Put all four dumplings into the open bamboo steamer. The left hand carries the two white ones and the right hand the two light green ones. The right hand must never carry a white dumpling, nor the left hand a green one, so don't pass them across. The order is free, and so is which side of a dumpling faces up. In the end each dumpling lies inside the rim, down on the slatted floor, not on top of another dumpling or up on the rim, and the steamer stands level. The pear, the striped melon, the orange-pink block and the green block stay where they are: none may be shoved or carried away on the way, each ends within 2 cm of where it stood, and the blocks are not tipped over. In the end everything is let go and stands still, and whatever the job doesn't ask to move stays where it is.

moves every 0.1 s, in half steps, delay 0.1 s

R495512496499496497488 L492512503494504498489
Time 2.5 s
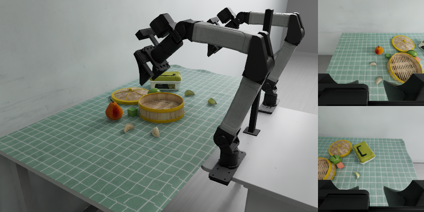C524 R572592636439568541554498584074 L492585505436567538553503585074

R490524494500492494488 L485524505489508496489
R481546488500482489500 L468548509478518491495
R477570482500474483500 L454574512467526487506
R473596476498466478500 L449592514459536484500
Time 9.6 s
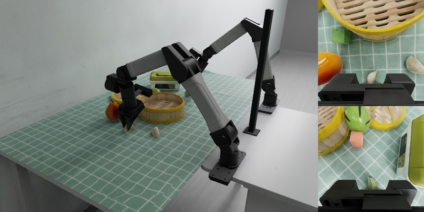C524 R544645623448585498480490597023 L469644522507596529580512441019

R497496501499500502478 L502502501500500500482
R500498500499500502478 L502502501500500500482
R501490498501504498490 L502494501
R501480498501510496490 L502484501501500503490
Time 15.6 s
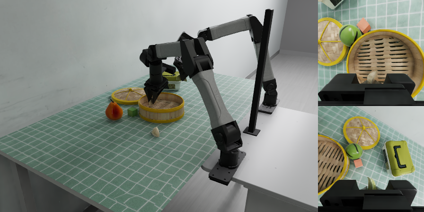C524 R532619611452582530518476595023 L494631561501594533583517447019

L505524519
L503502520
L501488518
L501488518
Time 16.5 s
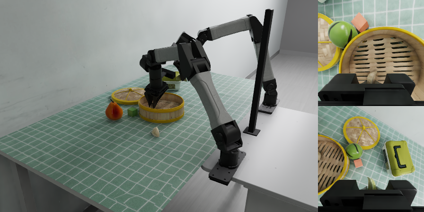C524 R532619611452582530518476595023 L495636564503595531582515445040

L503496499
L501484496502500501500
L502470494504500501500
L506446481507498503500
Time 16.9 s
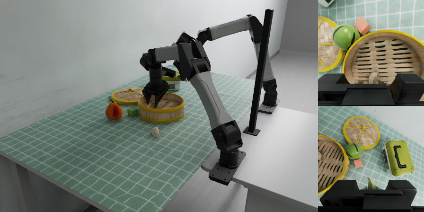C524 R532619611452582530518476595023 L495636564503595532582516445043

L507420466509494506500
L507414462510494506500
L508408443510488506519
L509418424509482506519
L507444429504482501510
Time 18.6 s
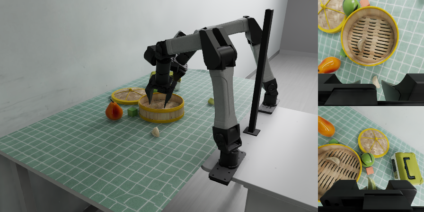C524 R522615597444579524509477597022 L502621530492594533596516475062

R452500442503498503490 L497492447507474505500
R455516441504500500490 L496496445505474504500
R453528440505500498490 L496498447505472504500
R460532449506502496490 L496498451505474504500
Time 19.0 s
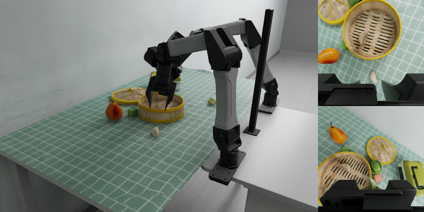C524 R513615587439576520505478597022 L502621524489594533597516485062

R470552456506502491490 L498500452505474504500
R476568462505504487490 L498502452505472504500
R482562475505506487490 L497500458504476506500
R490572483509508484490 L496504457503474503500
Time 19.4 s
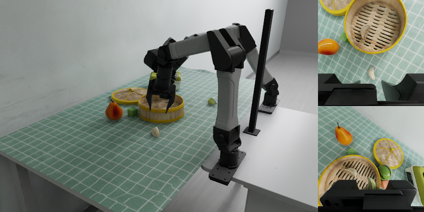C524 R507621580439577519502477597022 L503623518487594531599516495062

R499576487509510482490 L495508459503472503500
R501570492509512484490 L495516459501472503500
R503564493509512484490 L497520460500474500500
R508546497507510488490 L495518470500480500500
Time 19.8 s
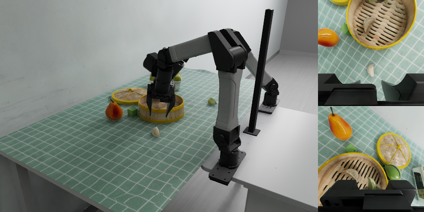C524 R505631578445580522502476597022 L503625514485595529599514504062

R505530498507510492490 L493518475498484499500
R505516498507508494490 L493520480498488499500
R506514496507506494490 L494524483496490499500
R506514496507506494490 L496528483495492496500
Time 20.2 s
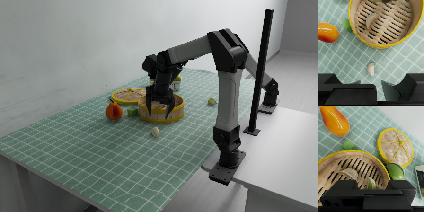C524 R505635578447581523504475597022 L502627513484595528599514508062

R506514496507506494490 L498530484493492495500
R506514496505506493522 L498524484495492496500
R507514494505504493522 L498516484496492499500
R507514494504504495521 L495510485498492499500
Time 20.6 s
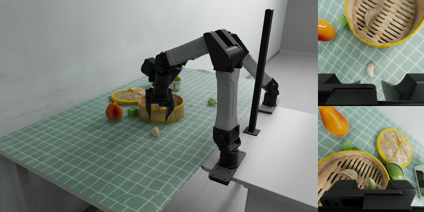C524 R505635578447581525505474596032 L502630513487596526599512508062

R510512497504502495500 L495508485499492502500
R506496502500506500500 L495508485499494502500
R500482504495510507500 L495508485499494502500
R505450504488518514500 L499508487
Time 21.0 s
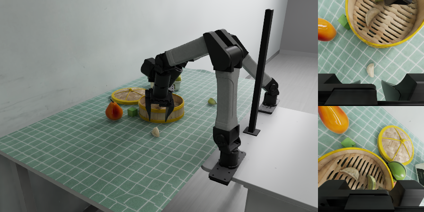C524 R506636577450582527506472596044 L502630513486596526599512509062

R511422504480526522500 L501506487
R512416507480522522500 L500500494
R530398510480524524518 L501496498
R546390510479524526518 L500494500
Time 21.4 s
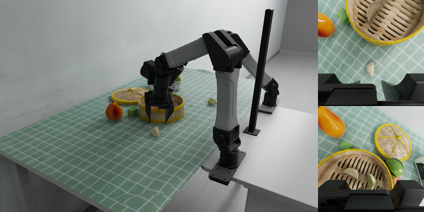C524 R508633577449582527516478596048 L502631511486596524599511511062

R556396512478524523510 L500494500
R564410513478526523500 L500494500
R570424513476528523500 L499492502
R572440514477526519500 L499494502
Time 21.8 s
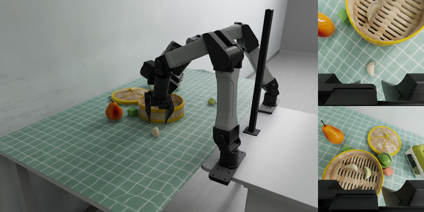C524 R518622577447580527528487595062 L502631511486596524599512511062

R571448511477526521500 L500494500
R571452511477528521500
R571456511478526522500
R569460510478526523500
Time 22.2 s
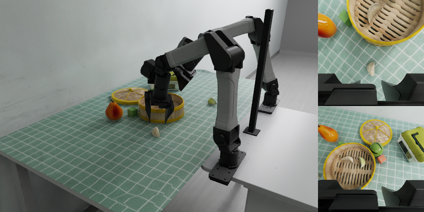C524 R532619578449582527541495591062 L502631511485596525599512511062

R573466512478526523500
R569472510478526523500
R569478510477526525500
R567482510477528525500
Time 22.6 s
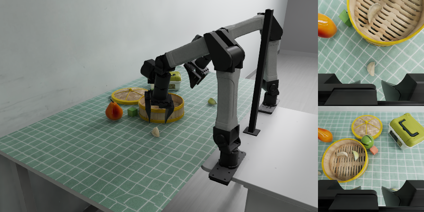C524 R546617580450582527552503586062 L502631511485596525599512511062

R565486509477526525500
R565490511477528525500
R566496512476528527500
R565500511477528525500
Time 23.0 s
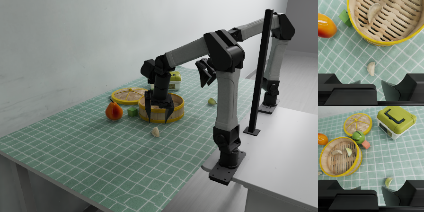C524 R559618582449582527562513578062 L502631511485596525599512511062

R563510515478526523500
R560516518480526524500
R556524520481524520500
R536530523487522512500
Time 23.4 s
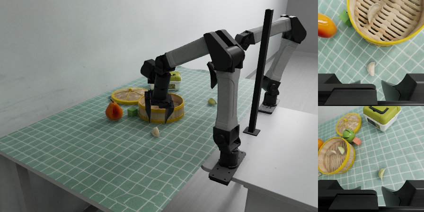C524 R574622584448581527571523567062 L502631511485596525599512511062

R514530523491518505500
R503532520494514500500
R501534518496512499500
R500536515496510499500
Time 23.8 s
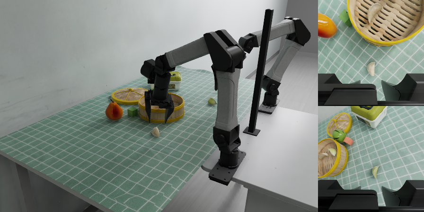C524 R577625587452583529576523561062 L502631511485596525599512511062

R501532513498508499500
R497522512497506503500
R491518512497504503500
R489518511497504501500
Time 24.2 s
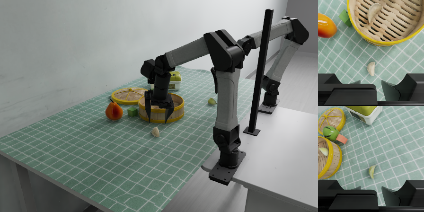C524 R578629588457585531579519559062 L502631511485596525599512511062

R487522510498504499500
R486520509498504499500
R484510509499504504500
R482500508496504509500
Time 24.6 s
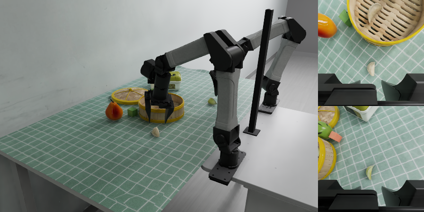C524 R579633589463587532581513558062 L502631511485596525599512511062

R481494505497502512500
R479492504497502514500
R480492503497502514500
R480492503497502514500
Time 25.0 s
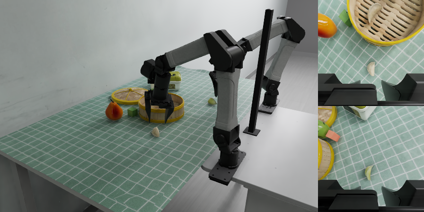C524 R579634590463587532581513557062 L502631511485596525599512511062

R484492502497502512500
R491496501497500507500
hold
hold
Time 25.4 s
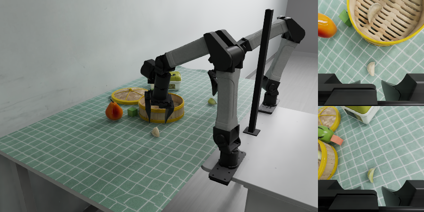C524 R576633590460586532581517556062 L502631511485596525599512511062

R506502496
R506502496
R506502496
R505502498
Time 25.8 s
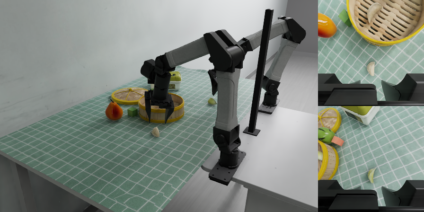C524 R576632590459585532581518556062 L502631511485596525599512511062

R505502498
R503502499
R504502500
hold
hold
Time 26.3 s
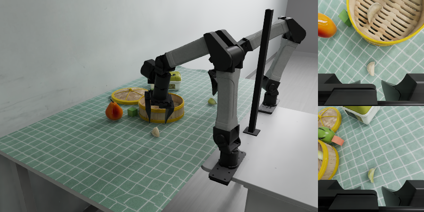C524 R576632590459585532581518556062 L502631511485596525599512511062

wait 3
R496502505501502498500 L497504507499500497500
R490504509501504496500 L496508511
R475514520500520489500 L489526522494502493500
R458526529496532483500 L488548530489504489500
R455540525496532477500 L492568525485504483500
R462546519498528478500 L500576517484504481500
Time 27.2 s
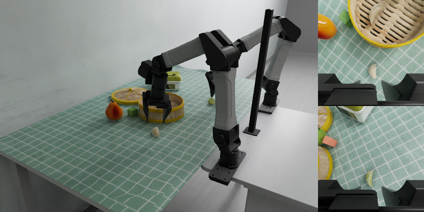C524 R574636593468588534586512550062 L499633513488597523599510511062

R477544508500518478500 L504564512487504484500
R485540505501512481500 L504552512490504487500
R488524504503508488500 L504536510492502493500
R485510505502506494500 L504526510495502496500
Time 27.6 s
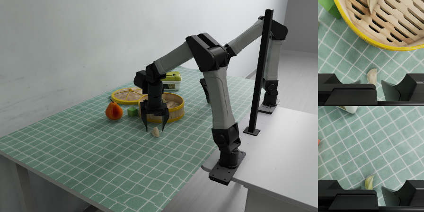C524 R572644594481592535590502543062 L499642514495599516599503511062

R485502505503506499500 L504518510
R483498504503506499500 L504516512
R483498504503506499500 L504514512
R483498504503506499500 L504516512
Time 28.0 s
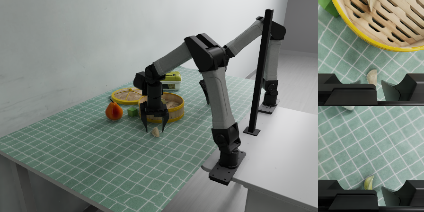C524 R572645594483592535590500543062 L499643513496599515599502511062

R485498505503506499460 L504514512497504497460
R490498504502506501460 L506516511497504497460
R496498505503504499460 L505514509499502497460
R500500504503502499473 L507508505499502497473
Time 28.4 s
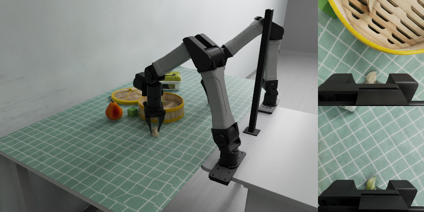C524 R570645594483592535591501542024 L499644514497599514600502510025

R500500504504502500480 L504506501500500500479
R500500504504500501481 L502506501500500500479
R499498502502500501481 L502506501500500500479
R498490499501496503490 L502496501500494500490
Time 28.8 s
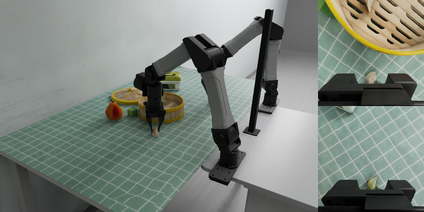C524 R570645595484592536591500540020 L499644515497599514600502509022

R496480499500494506490 L502488501500490500490
R479452487499486513490 L502458505502478501490
R461422478498478521490 L502430512504466501490
R435394463497468529490 L504402527507462505490
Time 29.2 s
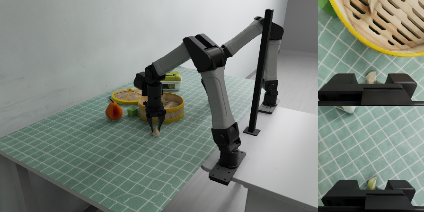C524 R570644595483592536591500541020 L500643515496599514599501515022

R417380449497460533490 L509384538509460506490
R417386439497456529490 L515382543509460506490
R425396435497456525490 L517380543509462506490
R451422446496464516490 L517404526507466505490
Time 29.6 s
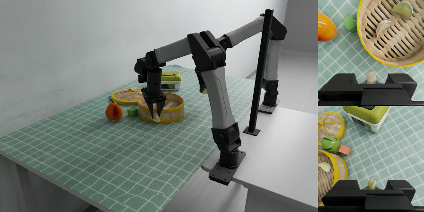C524 R555627591463587534584514553020 L499629525492598518595502530022

R470448456497470507490 L516428509503472503490
R494480465498478499490 L513458488498480499490
R505496472498482495490 L508468480496486500490
R509506473496484494490 L503472482497492503490
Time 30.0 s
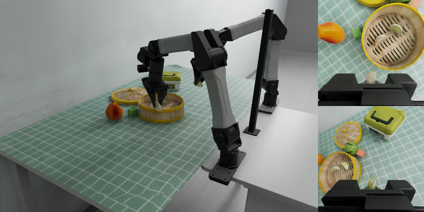C524 R549618588454583531577520560020 L501622530489597520591502540022

R506504474495486496490 L500474485499494504490
R503504475495486496490 L497474486500496504490
R503504475494488498490 L496474488
R503502477494490498490 L497476490
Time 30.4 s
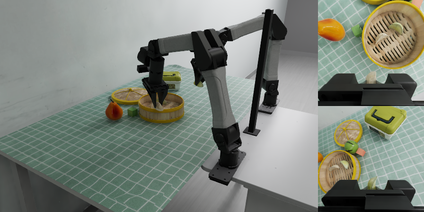C524 R549618587455584530576519562020 L502621529490598518591502542022

R501502486496492499490 L497476492502498505490
R501502492 L495480496
L494486498
L498494499
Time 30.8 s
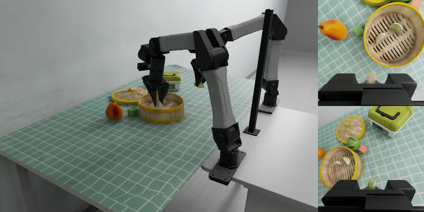C524 R550619584454585527574520565020 L502619528488598518590503543022

hold
L501504498
L501504498
L501504498
L501504498
L501504498
L500504500
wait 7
L501504507
L503504514500504500490
L508496540504510501490
L511490563507514505490
L516486590510520508490
L519492603509522506490
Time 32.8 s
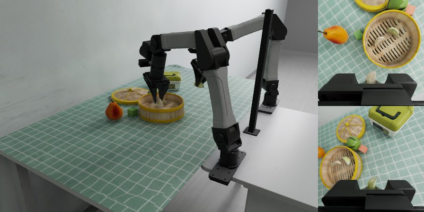C524 R550619584454585526574520565020 L502616532486597522592505540022

L514504583505518504490
L511528575498514499490
L512548572495514496490
L508546561495512496490
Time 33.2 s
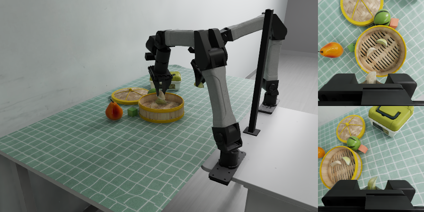C524 R550619584454585526574520565020 L505615544485595527595506531022

L510566549490510494490
L510578540487508490490
L504564534490506494490
L507570526488504493490
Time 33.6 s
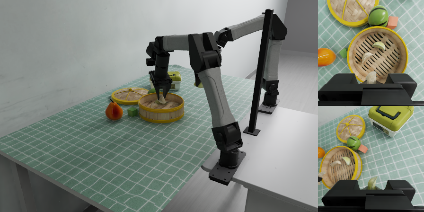C524 R550619584454585526574520565020 L506623550489597522596504527022

L506570522488504493490
L504566521488504493490
L505564519490504494490
L505548515491504494490
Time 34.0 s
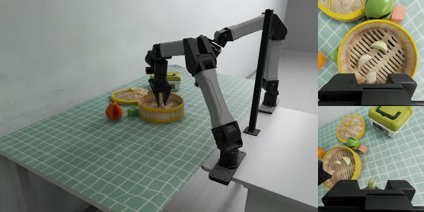C524 R550619584454585526574520565020 L506632551493598516596502526022

L505532515495504496490
L504522517
L507518516
L508518512
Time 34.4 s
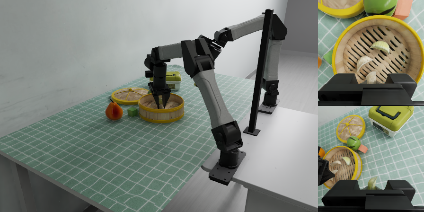C524 R550619584454585526574520565020 L506635552495599514597502526022

L508520512
L508520512496504499523
L507518509496502499523
L507512505498502499522
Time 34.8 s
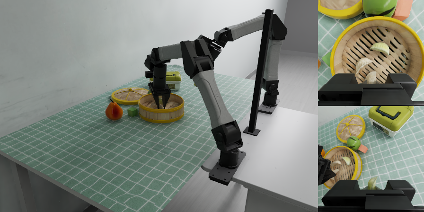C524 R550619584454585526574520565020 L506636553495599514597501525032

hold
L498484499504500501500
L496470499507498503500
R494500498 L494442489512496507500
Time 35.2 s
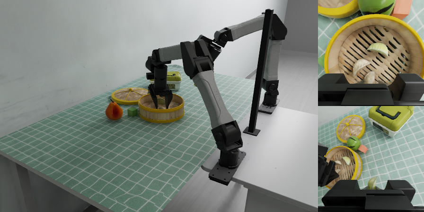C524 R550619584454585526574520565020 L507637553496599513597501524044

R488500493 L490414481517496511500
R486500492 L489408478517494511500
R464492483501494503490 L485402462519490512530
R442478472500492506490 L476410443515486510530
R439470474501492509490 L477436439510486506519
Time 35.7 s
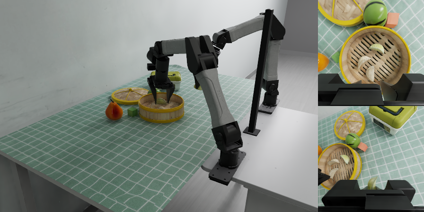C524 R549621583456586526573517566020 L506626552491597521597504526065

R431462468501486509490 L475448438509484506500
R428462465503480508490 L480456438505486504500
R433466469504478506490 L487464445505488504500
R434476465506474502490 L484462444505486504500
